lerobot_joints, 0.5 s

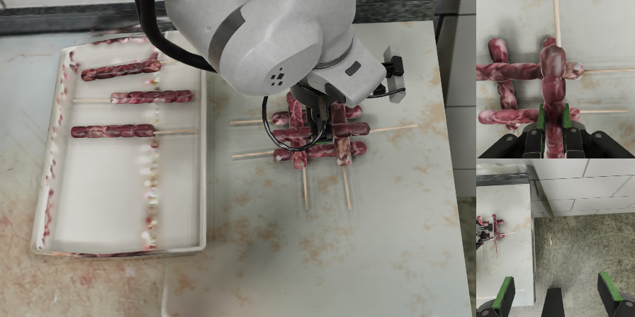R joints -3 -63 -8 -160 -3 126 -5, 350 -315 551, 48 1 -88, 0 -100 -1, 91. L joints -7 41 -16 -123 32 160 37, 476 7 76, 0 -1 -100, -100 -8 0, 19. Camera -8 5 856, 48 14 -86, 6 -99 -12
{"right_j1.pos": -2.6, "right_j2.pos": -62.8, "right_j3.pos": -8.0, "right_j4.pos": -159.8, "right_j5.pos": -3.2, "right_j6.pos": 125.7, "right_j7.pos": -4.6, "right_grip.pos": 100, "left_j1.pos": -7.3, "left_j2.pos": 40.9, "left_j3.pos": -16.4, "left_j4.pos": -123.2, "left_j5.pos": 32.4, "left_j6.pos": 160.5, "left_j7.pos": 36.7, "left_grip.pos": 21}

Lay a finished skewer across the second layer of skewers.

{"right_j1.pos": -2.6, "right_j2.pos": -62.8, "right_j3.pos": -8.0, "right_j4.pos": -159.8, "right_j5.pos": -3.2, "right_j6.pos": 125.7, "right_j7.pos": -4.6, "right_grip.pos": 100, "left_j1.pos": -8.6, "left_j2.pos": 43.0, "left_j3.pos": -15.3, "left_j4.pos": -121.3, "left_j5.pos": 32.7, "left_j6.pos": 160.4, "left_j7.pos": 36.2, "left_grip.pos": 0}
